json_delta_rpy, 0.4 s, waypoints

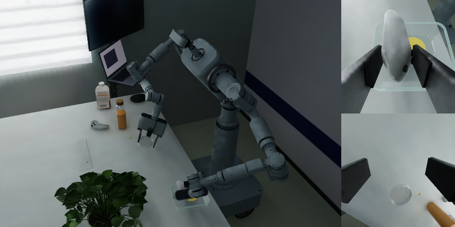R 550 69 152, 30 -4 -95, 83 -48 28, 88. L 468 465 97, -10 -67 -74, -99 14 1, 46. Base. Head 0 60. Camera 933 1509 1373, -29 -77 -56, -94 35 0

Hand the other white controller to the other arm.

{"right": {"position": {"x": 109.9, "y": -137.0, "z": -34.8}, "rotation": {"roll": 6.4, "pitch": 9.9, "yaw": -36.9}}, "left": {"position": {"x": 0.1, "y": -0.1, "z": 0.1}, "rotation": {"roll": 0.1, "pitch": 0.1, "yaw": 0.1}, "grip": 0.01}}
